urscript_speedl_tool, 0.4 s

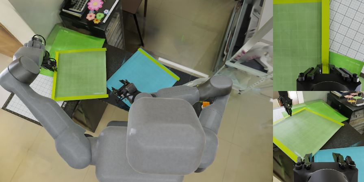R -106 1077 389, -51 68 53, 72 0 69, 59. L -516 1181 519, 0 100 0, -100 0 -5, 18. Camera 1209, 1 95 31, 100 -1 0

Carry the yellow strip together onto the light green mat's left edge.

speedl(in_tool([0.000, 0.000, 0.000, 0.00, 0.00, 0.00]), a=5) # right
rq_move(84) # right
speedl(in_tool([-0.001, -0.003, 0.019, 0.00, 0.00, 0.00]), a=5) # left
rq_move(240) # left
